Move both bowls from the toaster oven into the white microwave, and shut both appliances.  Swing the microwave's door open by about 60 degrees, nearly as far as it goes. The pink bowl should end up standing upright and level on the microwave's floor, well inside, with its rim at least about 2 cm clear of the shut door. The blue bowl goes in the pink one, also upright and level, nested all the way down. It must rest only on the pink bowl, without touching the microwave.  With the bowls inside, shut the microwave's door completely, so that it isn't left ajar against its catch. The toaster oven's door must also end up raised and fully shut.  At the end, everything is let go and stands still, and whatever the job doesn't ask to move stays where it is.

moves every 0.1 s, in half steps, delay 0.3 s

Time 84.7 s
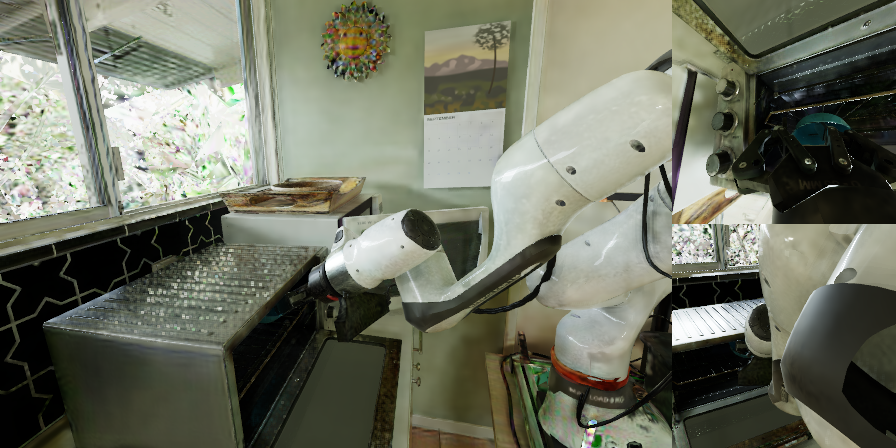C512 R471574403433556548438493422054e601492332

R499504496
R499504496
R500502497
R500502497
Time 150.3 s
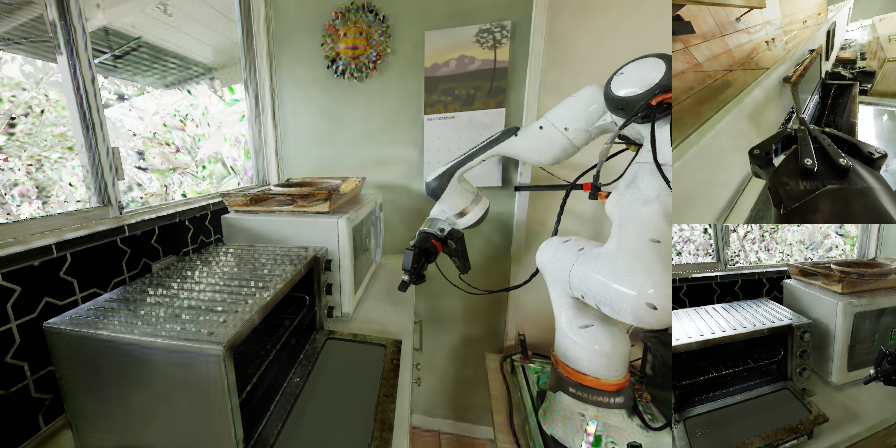C512 R538583432442552437465415462000e647481403

R489586422497488500500
R487592423499490499500
R488592425499492499500
R488586425499492496500
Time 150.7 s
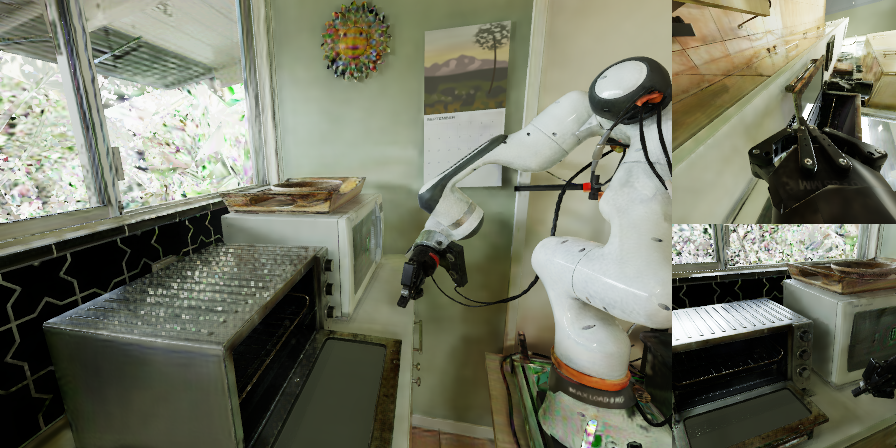C512 R536589424445550433469414460000e642481408

R490578423499492496500e447504537
R491562422499492496500
R493550421497494497500
R494540419497494497500
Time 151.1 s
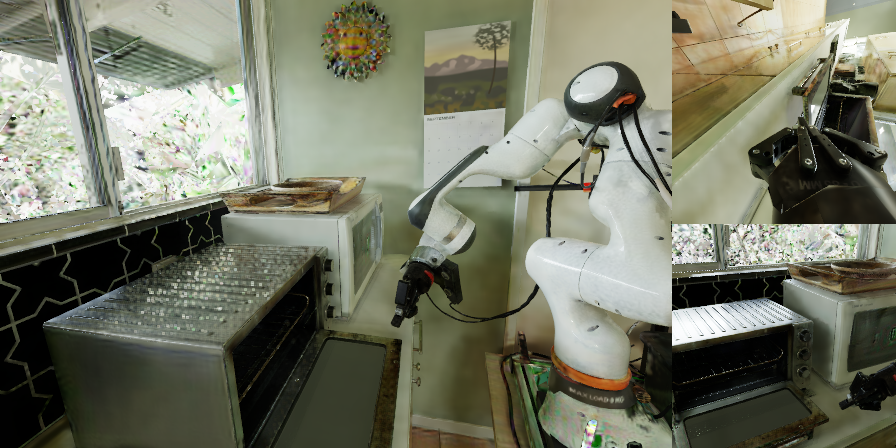C512 R531599419446550433470414460000e635481413

R496534418497494497500
R503512425497498497500
R508490434499504496500
R515468444499508496500
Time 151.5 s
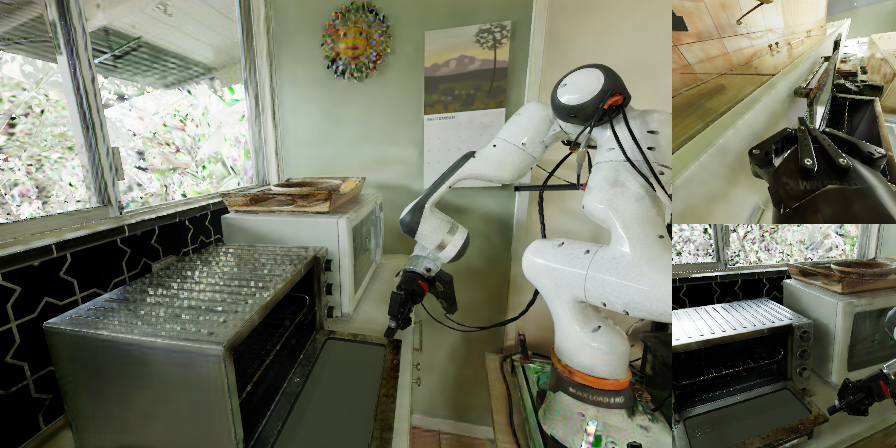C512 R526602413446551433470414459000e630480415

R521452452497512497500
R518428455496518499500
R511410456496520499500
R499396462499524499500e648536432
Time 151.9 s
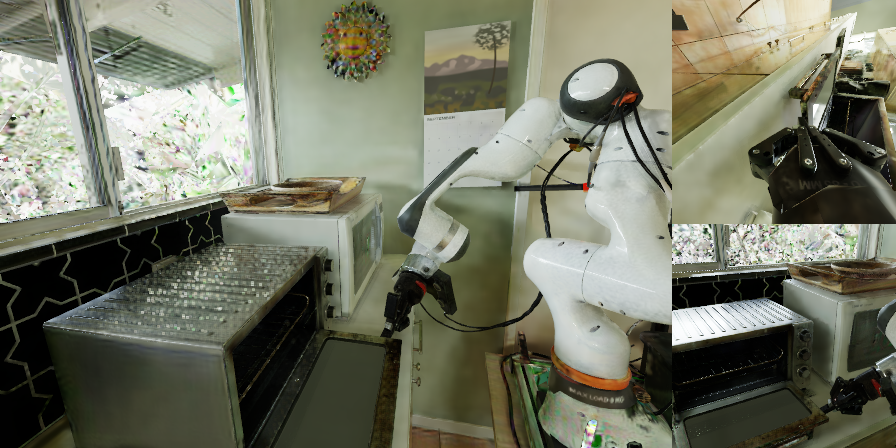C512 R523600410445554436467416458000e632480412

R489388469501526499500e637540429
R475394474504528496500
R464402480503530494500
R449418485503530494500
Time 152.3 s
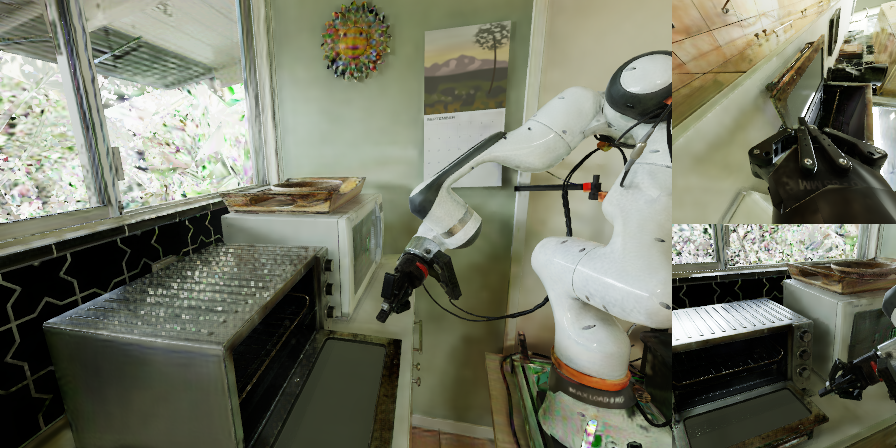C512 R520586410438553442461415464000e645481404

R438430493502532493500
R431446500502530493500
R432464502500524492500
R449486499500516492500
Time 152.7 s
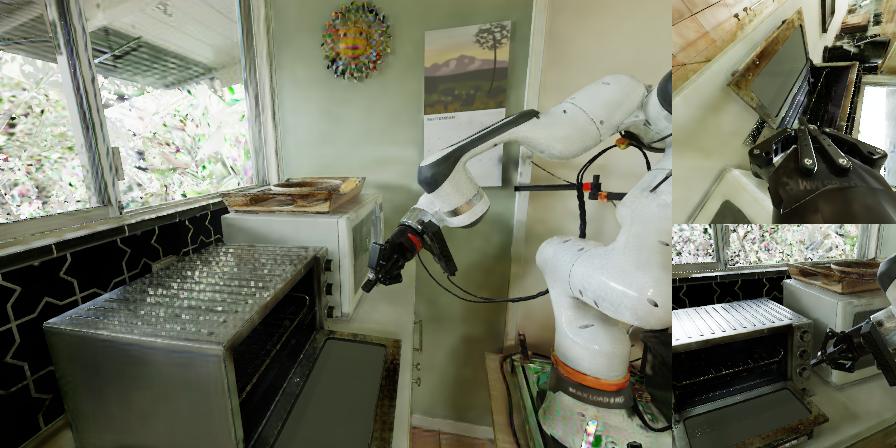C512 R512568410430555454455417468000e654483396

R456502501502514490500
R462510504502514490500e452480499
R465512504502512493500
R473514501502510493500
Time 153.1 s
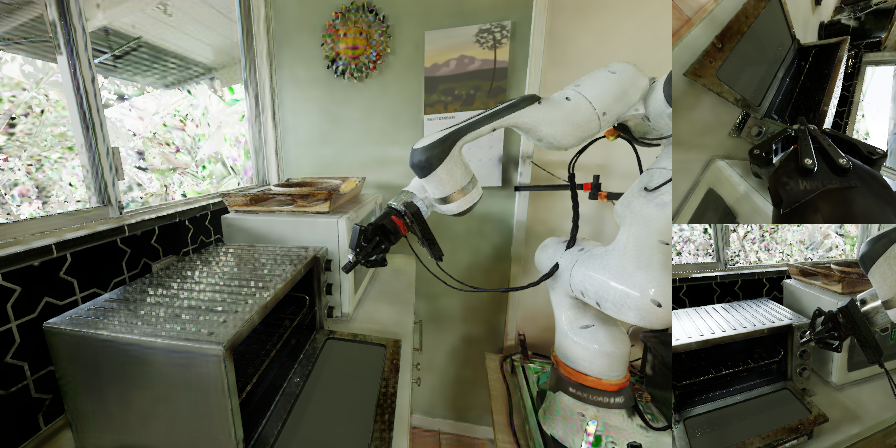C512 R501558411426556463450417474000e651481395

R477516502502508493500
R483516503502506493500
R486516500502506493500
R493516498500506494500
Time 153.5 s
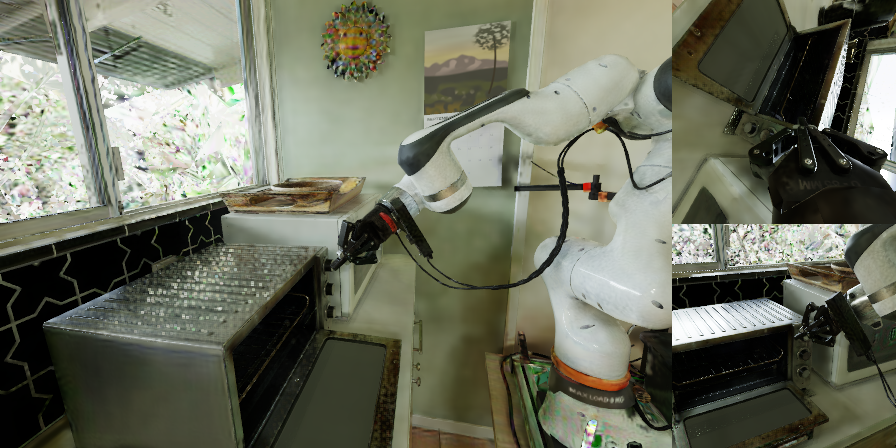C512 R495557413425557468448418477000e645478395

R492516497501506496500
R492516497501506496500
R490516498501506496500
R494516497501504496500
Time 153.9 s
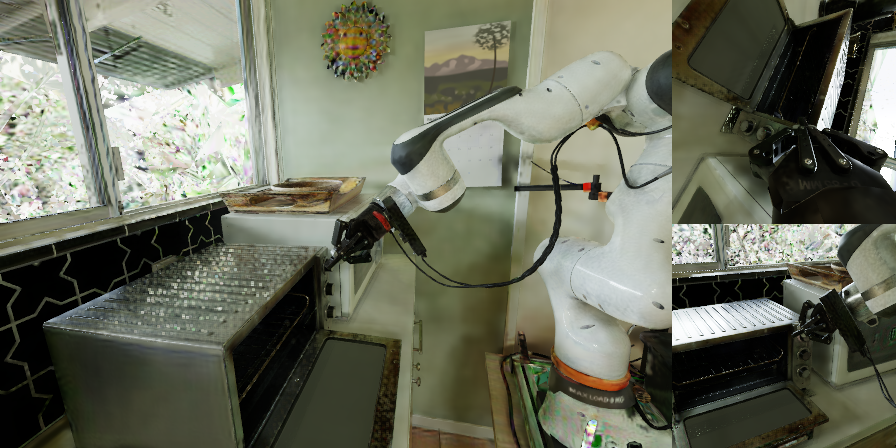C512 R492557414425558470446419478000e641477395

R499516496501504496500
R504518496
R506516494
R509516494
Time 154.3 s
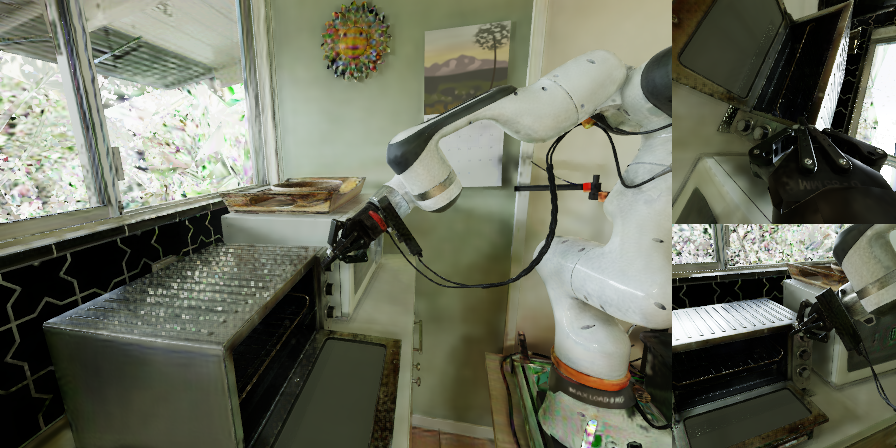C512 R490556414424558471446419479000e639477395

R509516494
R509516494
R511516495
R510512496
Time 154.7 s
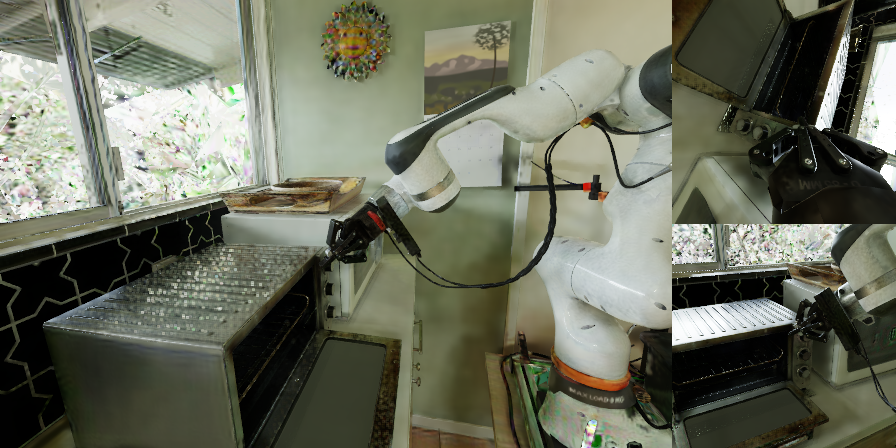C512 R490557414424559472445419480000e638476395

R510506499
R506500500
R504498501
R503496500
